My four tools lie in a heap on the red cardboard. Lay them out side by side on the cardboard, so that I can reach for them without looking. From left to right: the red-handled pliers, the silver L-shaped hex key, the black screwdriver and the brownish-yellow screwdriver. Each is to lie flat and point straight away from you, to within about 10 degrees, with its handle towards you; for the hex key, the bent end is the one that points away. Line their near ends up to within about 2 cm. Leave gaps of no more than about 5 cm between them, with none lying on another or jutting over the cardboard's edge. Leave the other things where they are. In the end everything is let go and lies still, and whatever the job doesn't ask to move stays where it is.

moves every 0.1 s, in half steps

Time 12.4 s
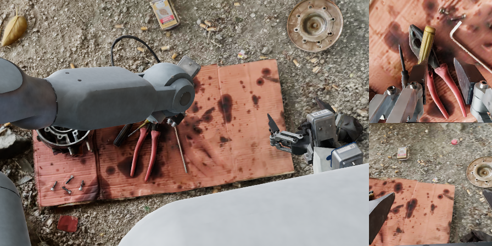C576 R555739318474556578595498532101e606667180 L490789324495599509579510439031e432653292

L490500513503524504500e528458532
L486498518505524507500
L486498512503524504500
L493498511503528504500
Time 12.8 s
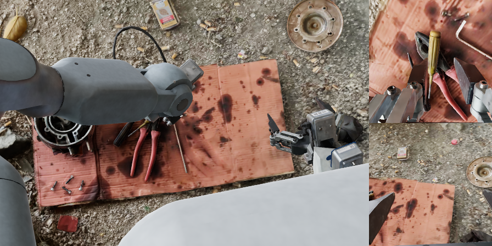C576 R555739318474556578595498532101e606667180 L488788327494599513566514427031e436647296

L491498511503524504500e522474519
L496500503500512502500e518482514
L496500502
hold
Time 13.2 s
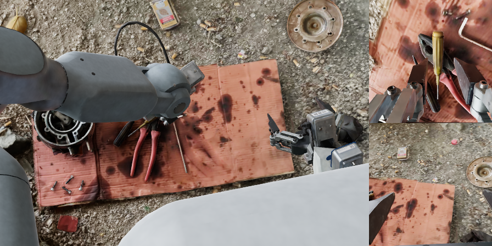C576 R555739318474556578595498532101e606667180 L488788327494599514560515422031e439644298

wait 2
L498516504
L497530506
L498536504
L498530504
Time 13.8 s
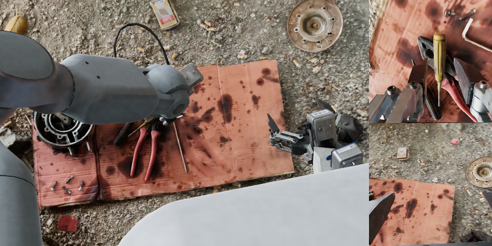C576 R555739318474556578595498532101e606667180 L487793328493599514560515421031e440647298

L498518504
L500514502
L502516500
L502518500
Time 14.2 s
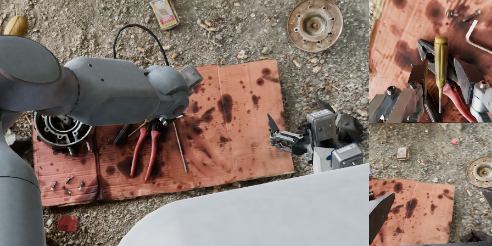C576 R555739318474556578595498532101e606667180 L487796329493599514560515422031e442649297

L500518500
L500516502
L500512500
L500506500502500500469
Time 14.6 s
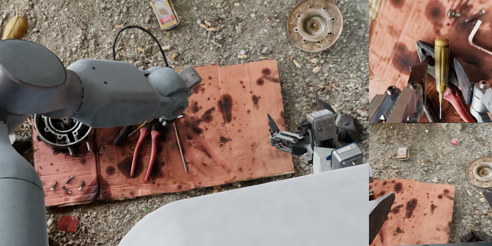C576 R555739318474556578595498532101e606667180 L486799329493599514560515422026e443651297

L502502500502500500469
L502502498500500500479
L502502496500500498485
L502502496500500498485
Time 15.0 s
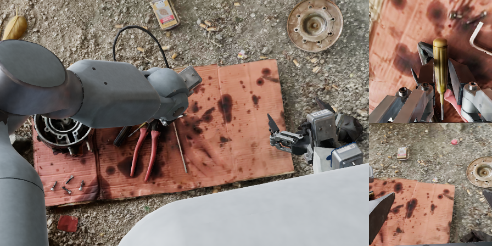C576 R555739318474556578595498532101e606667180 L487799330493599515560516422017e443651297

L500502496500500500485
L500500496
hold
hold
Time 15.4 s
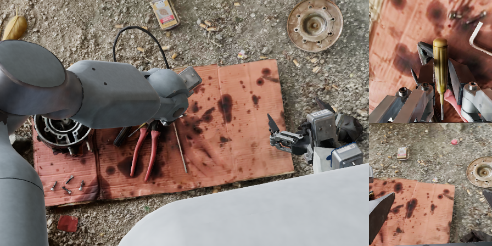C576 R555739318474556578595498532101e606667180 L487799330493599515560516422017e443651297

hold
hold
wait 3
L500488500
L500476500
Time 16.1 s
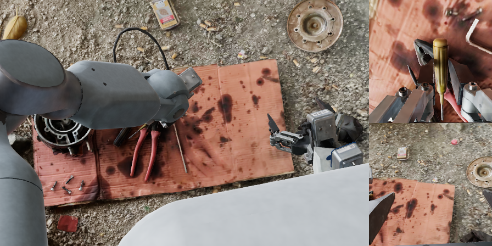C576 R555739318474556578595498532101e606667180 L487798328493599514560516422017e443650297

L501460506
L501450510
L501466508497546506490
L501486506494594513490
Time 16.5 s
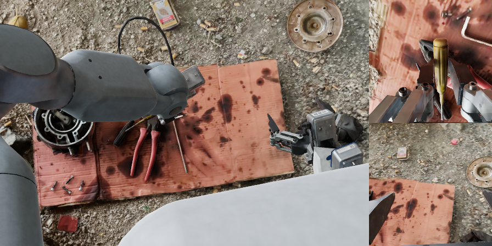C576 R555739318474556578595498532101e606667180 L488791329494599514540515410017e443644300

L494496503494610517490
L489498505494610517490e544468517
L487496508494608519490e508492503
L496498503492610517490
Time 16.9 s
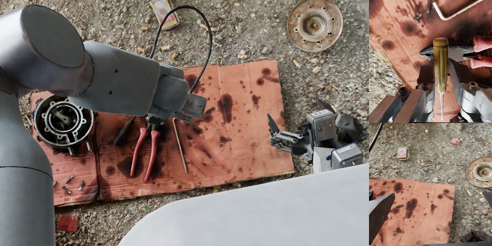C576 R555739318474556578595498532101e606667180 L487791329494599514462511408017e451638303

L522500487495582507490
L538498470498548502490e496510498
L554500456496534498490e493514495
L558502453495532495490
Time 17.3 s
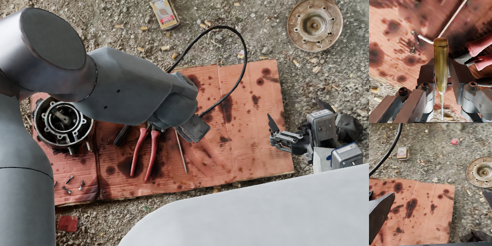C576 R555739318474556578595498532101e606667180 L494791323497599514431508428017e451639303

L556500454495534495490
L554500456496536498490e497520494
L556500454494534497490e493526491
L558502453495534495490
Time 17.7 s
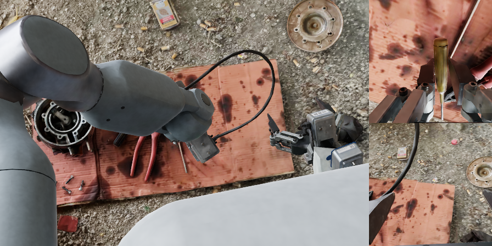C576 R555739318474556578595498532101e606667180 L505792314502599511415508448017e451643302

L555500458494534497490
L552500456494534499490e497532488
L555504458496532498490e496540483
L549506460496528498490
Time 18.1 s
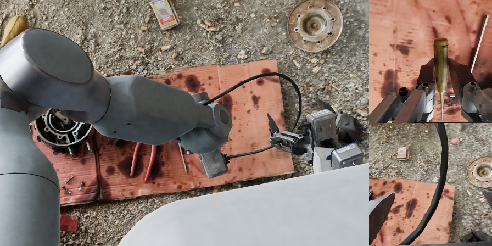C576 R555739318474556578595498532101e606667180 L515792306505600507405507470017e452649299

L534506470496520498490
L524512485498514500490e496534483
L515520492498510500490e493542477
L515524492498508500490
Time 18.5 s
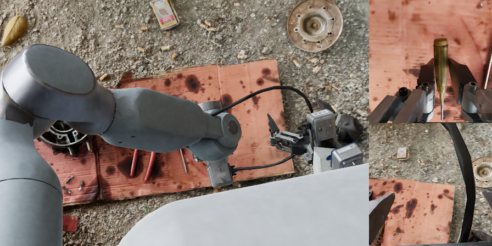C576 R555739318474556578595498532101e606667180 L520795301506600504402507480017e451656296

L510520497500506500490
L508514499500506500490e490534479
L502508500e477536475
L502510500
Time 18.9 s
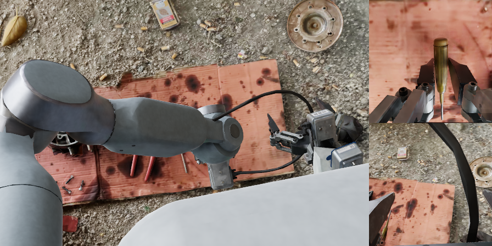C576 R555739318474556578595498532101e606667180 L521798300506600504402507483017e450661293

L503512504
L499514506e489530478
L499514506e483536472
L498510500
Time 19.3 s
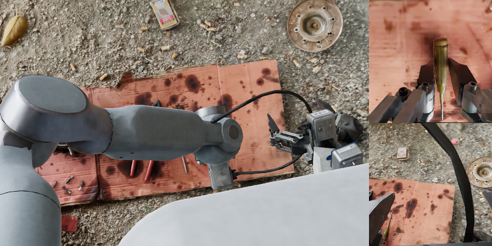C576 R555739318474556578595498532101e606667180 L522800300507600504402507483017e449666289

L500504502
hold
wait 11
L500502504500500500514
L500502504500500500512
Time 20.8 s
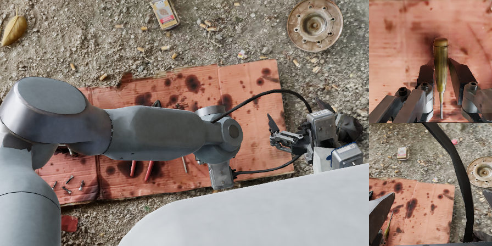C576 R555739318474556578595498532101e606667180 L521801301507600504402507483021e448666289

L498502504500500500510
hold
hold
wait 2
L498474500
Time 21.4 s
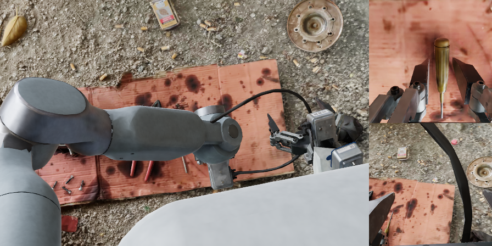C576 R555739318474556578595498532101e606667180 L521800301507600503402507483027e447666289

L498452500
L475442505500510500500
L450446510498520502500e434472498
L427470517500526504507e431480488
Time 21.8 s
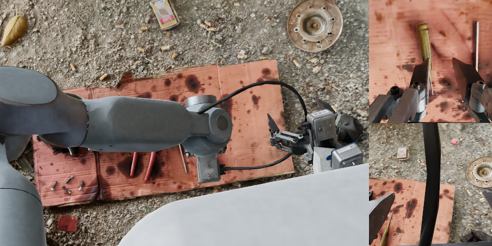C576 R555739318474556578595498532101e606667180 L513791303505600503400505492028e439660291

L434490516498524500507
L440500513498524502505
L431502522500524504500
L431502522498526502500e463484491
